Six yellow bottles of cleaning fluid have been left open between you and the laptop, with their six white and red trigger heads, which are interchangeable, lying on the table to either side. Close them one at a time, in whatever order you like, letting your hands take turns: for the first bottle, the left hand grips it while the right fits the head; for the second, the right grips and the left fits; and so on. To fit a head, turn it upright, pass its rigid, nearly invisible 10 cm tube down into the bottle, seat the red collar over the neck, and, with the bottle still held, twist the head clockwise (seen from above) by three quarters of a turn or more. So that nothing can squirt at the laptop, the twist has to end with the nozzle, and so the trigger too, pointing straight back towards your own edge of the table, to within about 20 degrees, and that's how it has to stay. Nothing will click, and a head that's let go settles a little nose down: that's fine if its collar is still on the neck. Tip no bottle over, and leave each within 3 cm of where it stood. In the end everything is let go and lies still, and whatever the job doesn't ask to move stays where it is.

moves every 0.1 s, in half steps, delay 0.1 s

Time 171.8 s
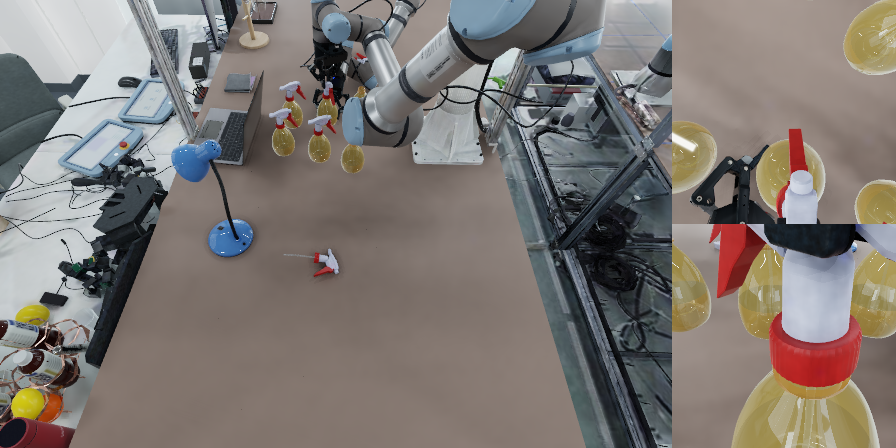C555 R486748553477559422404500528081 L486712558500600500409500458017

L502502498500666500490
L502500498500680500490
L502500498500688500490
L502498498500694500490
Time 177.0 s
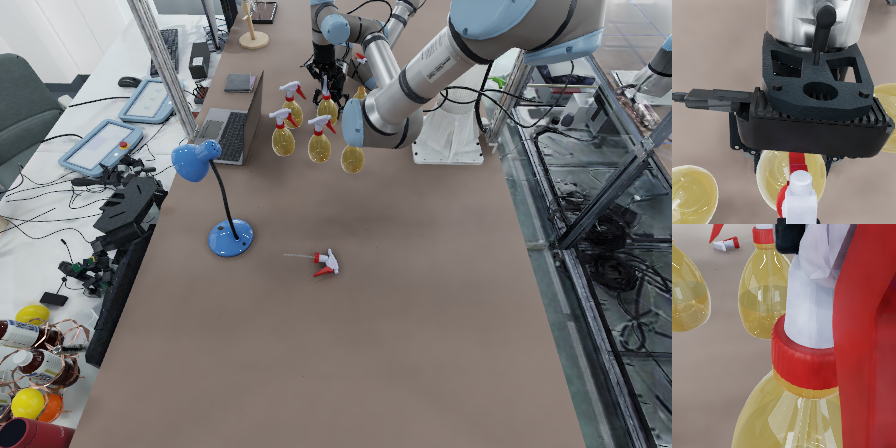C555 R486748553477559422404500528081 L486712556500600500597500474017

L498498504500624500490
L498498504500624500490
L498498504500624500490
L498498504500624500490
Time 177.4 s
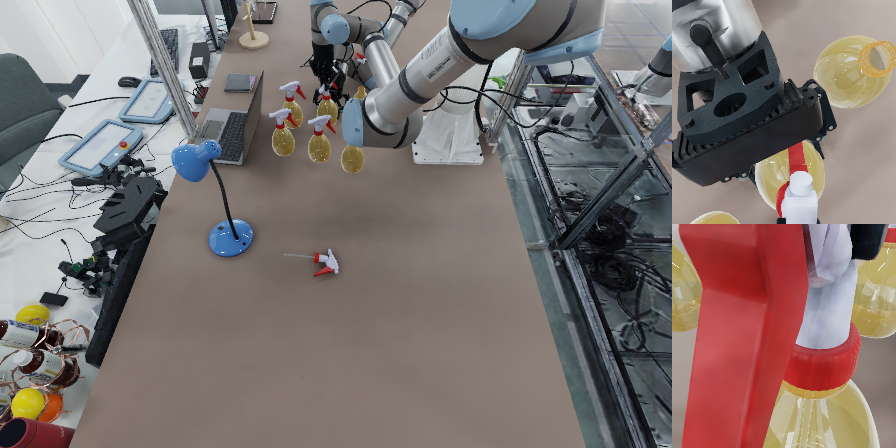C555 R486748553477559422404500528081 L485713556500600500571500429017

L500498504500624500490
L501498506500624500490
L501498506500624500490
L500498504500594500490
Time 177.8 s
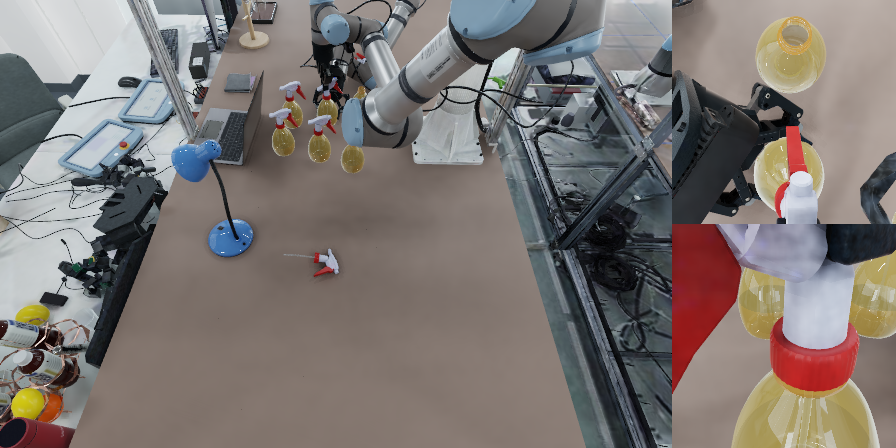C555 R486748553477559422404500528081 L485713556500600500525500403017

L502498504500564500490
L502498504500536500490
L504500504502518500490
R500500500500500500514 L504500504502508500490
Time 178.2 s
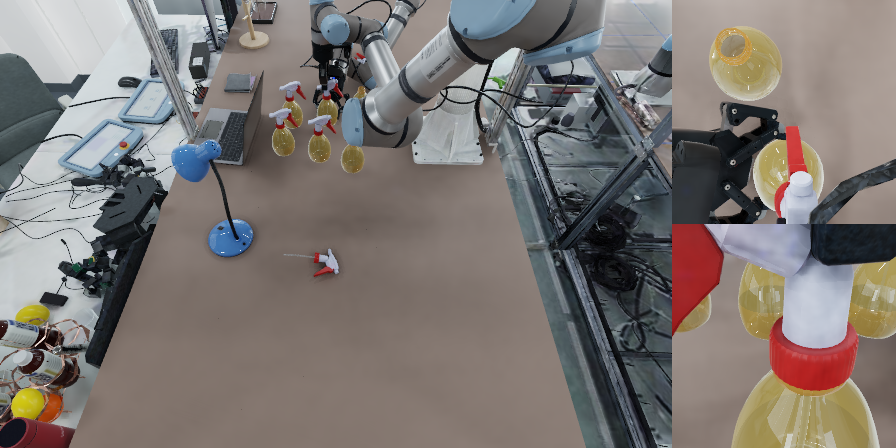C555 R486748553477559422404500528081 L485712556500600500494500400017

R500500500500500500507 L504500504
R500500500500500500507 L504500502
R500500500500500500507 L504500502
R500500500500500500507
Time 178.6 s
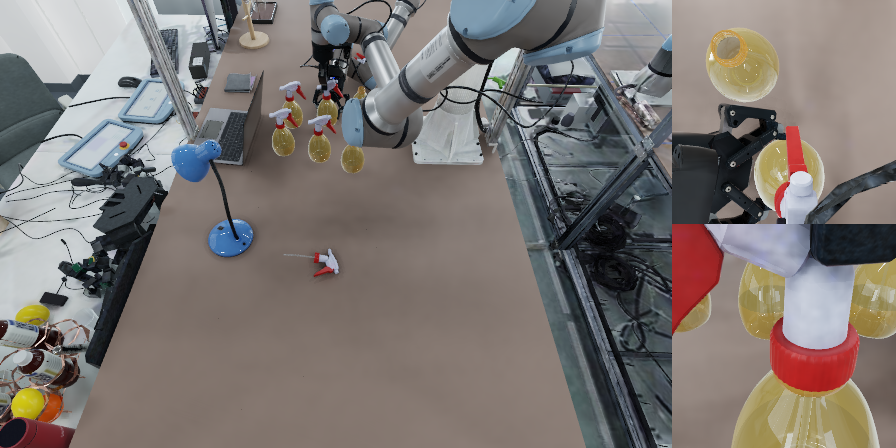C555 R486748553477559422404500528085 L485713557500600501491501400017

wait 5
L500500500498500504490
L500500500499500508490
L500500500499500510490
L498500498499500508490
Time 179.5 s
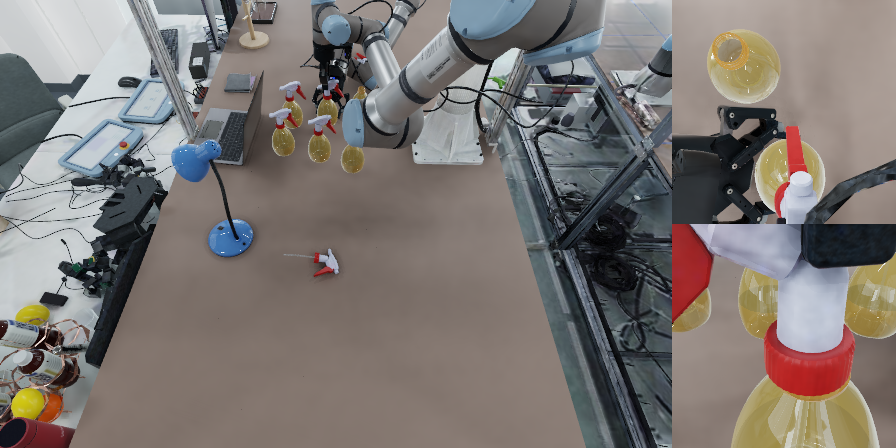C555 R486748553477559422404500528088 L486712557499600501491501400017

L498500498
hold
hold
hold
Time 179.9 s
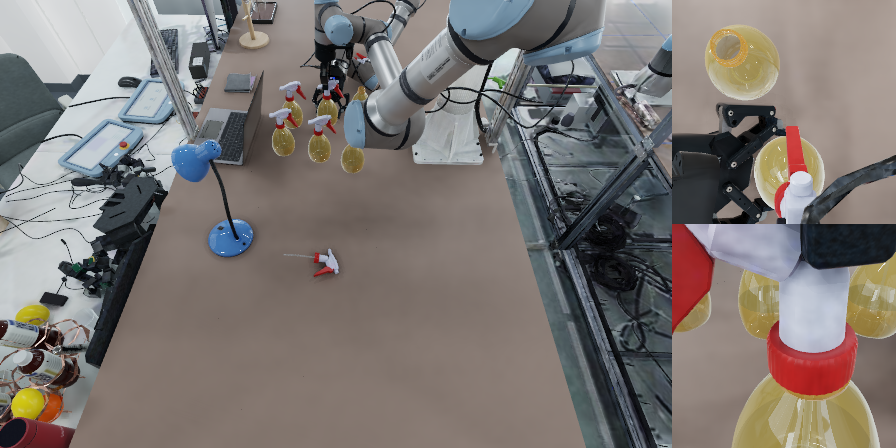C555 R486748553477559422404500528088 L486712557496600500491500400017

hold
hold
R500496504 L500500500500500500532
R503492506 L500500500500500500532
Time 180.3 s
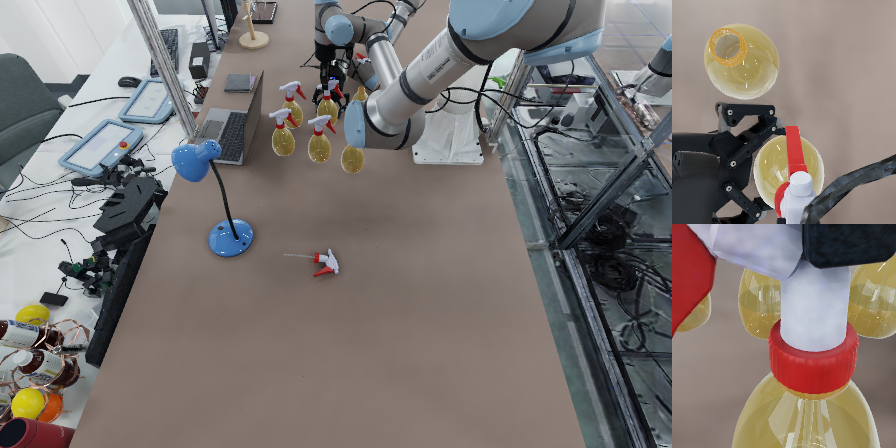C555 R486748553477559422404500528088 L486712557496600500491500400017

R503488510 L500500500500500500532
R503482514 L500500500500500500532
R504478518 L500500500500500500523
R504476520 L500498500500500500508
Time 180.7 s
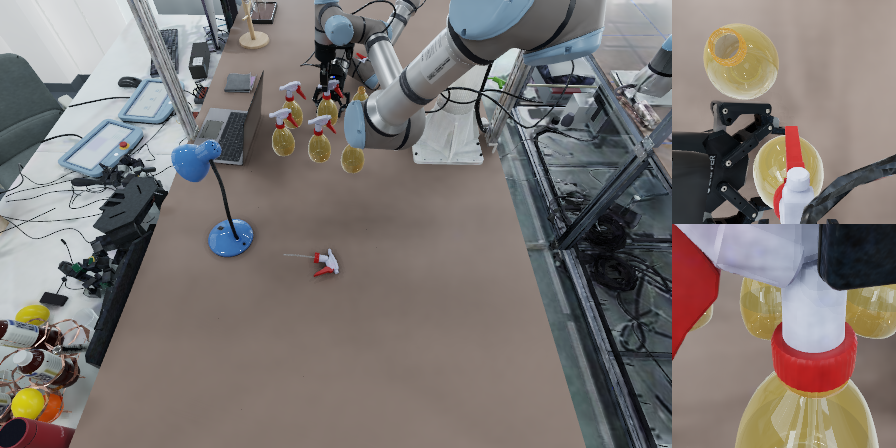C555 R487747554478559422404500528088 L486713557496600500491500400045

R504474520
R504474520
R509454535 L500466500
R513434553 L500432502
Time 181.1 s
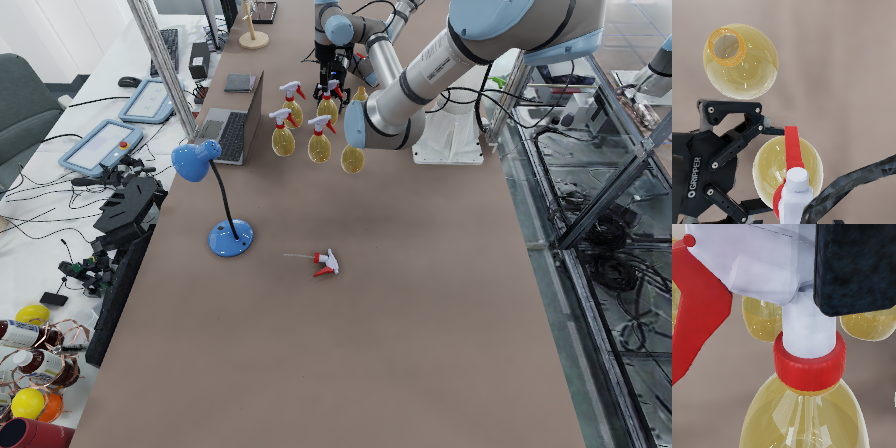C555 R488744557478559422404500528088 L486712556496600500491500400049

R518414567 L500400502
R521402578 L496376504
R523396582 L498364504
R524392586 L498360502
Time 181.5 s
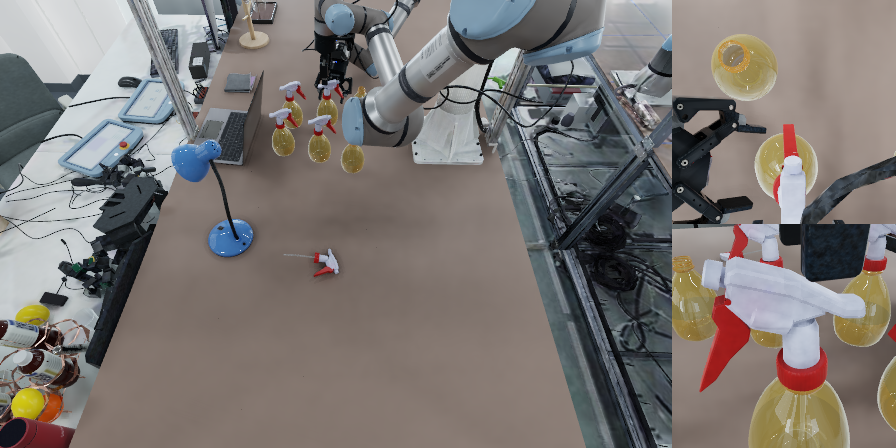C555 R490735564478559422404500528088 L486703556496600500491499400049

R520416565 L498390502
R514442545 L498424502
R508466525 L498454502
R503482512 L498474502
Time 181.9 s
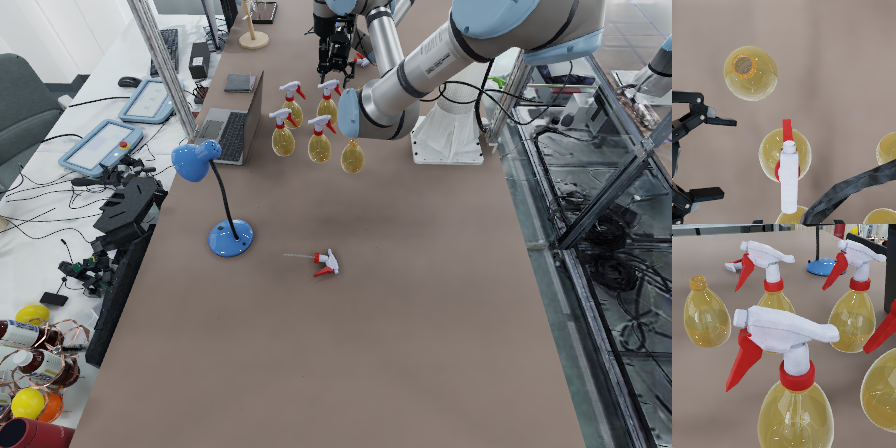C555 R492725572478559422404500528088 L486690556496600500491499400049

R501490506 L498484502
R498496502 L498490502
L498492502
L498496502
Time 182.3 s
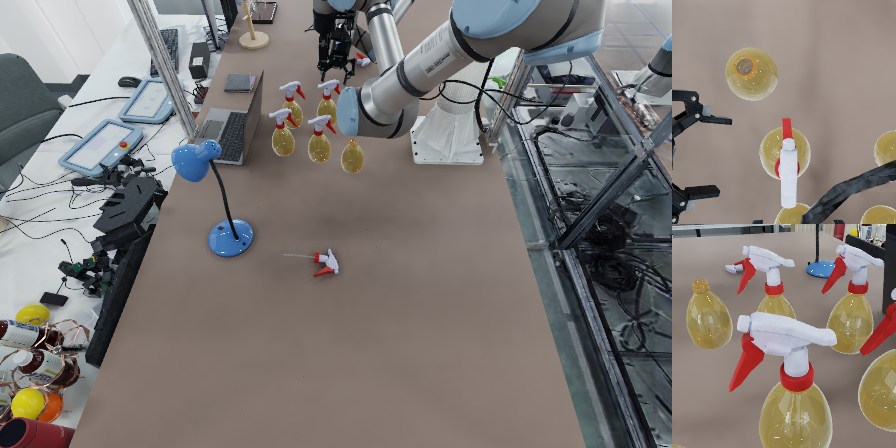C555 R492723573478559422404500528088 L486688556496600500491499400049

hold
hold
hold
hold
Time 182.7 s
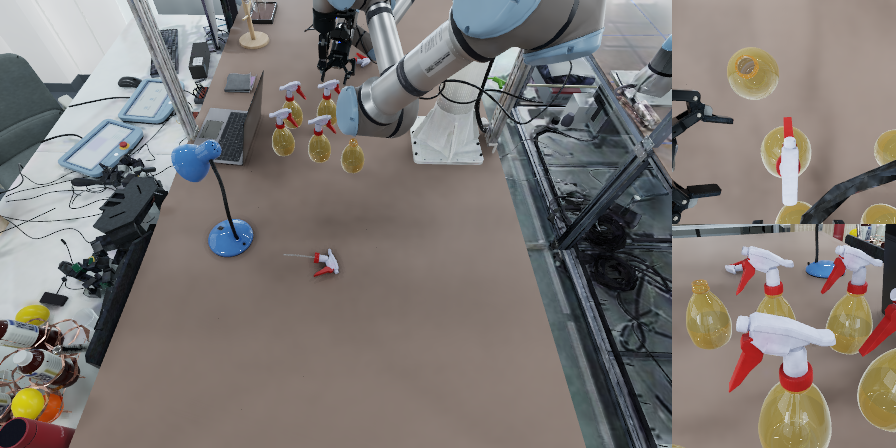C555 R492723573477559422404500528088 L486687557496600500491500400049

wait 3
L490512483
L466534439500500502500
L432562371501500506500
L399586292501500510500
L413572317501500510500
L403578262501500512500
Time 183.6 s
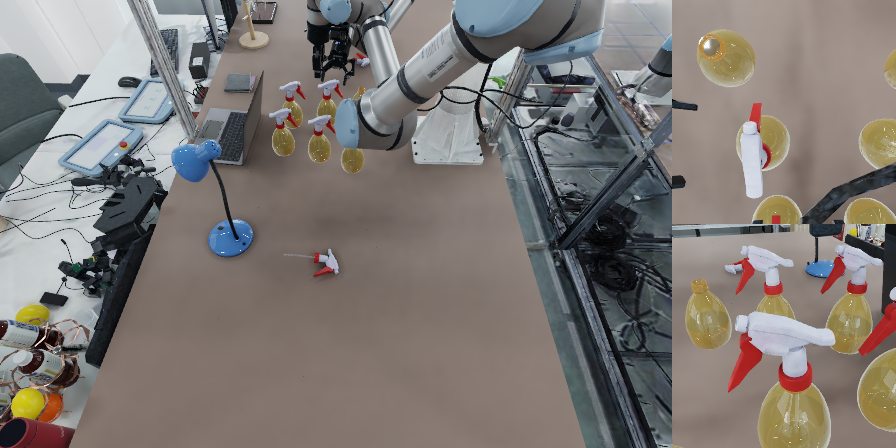C555 R492723573477559422404500528088 L479694544494600500491500400049

L432554317501500508500
L425556268501500510500
L430548229501498512500
L446536276501498510500
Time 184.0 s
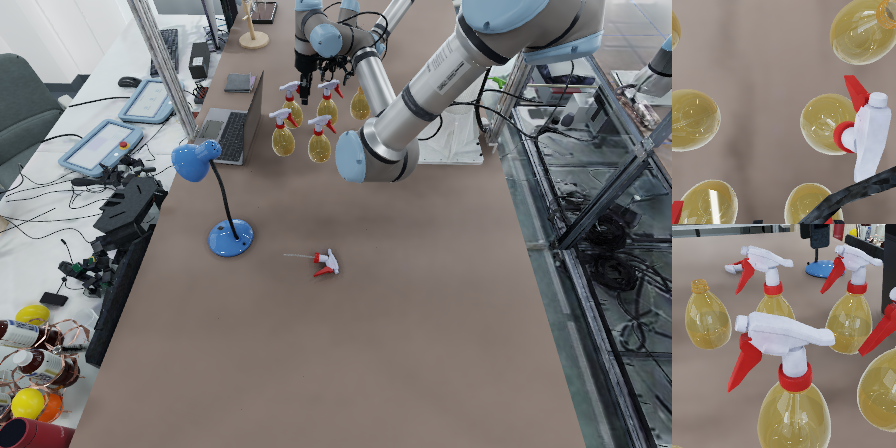C555 R492723573477559422404500528088 L469702519490599501491500400049

L453526259501498512500
L466516278501500510500
L477508311501500508500
L488504365501500506500
